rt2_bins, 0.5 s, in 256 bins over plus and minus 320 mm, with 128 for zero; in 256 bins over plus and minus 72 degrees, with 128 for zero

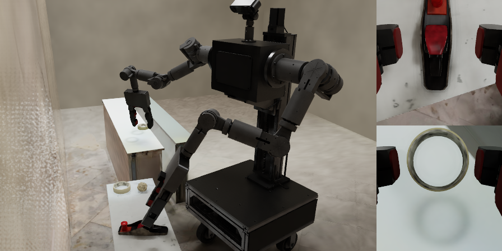R 160 -968 516, -22 -15 -96, -54 84 -1, 106. L 686 118 576, 40 -29 -87, -62 -79 -2, 106. Base. Camera 1195 1133 1357, -53 -77 -34, -82 57 0

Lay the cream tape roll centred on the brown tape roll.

0 128 128 126 128 128 128 134 128 128 128 128 128 128 0 128 128 128
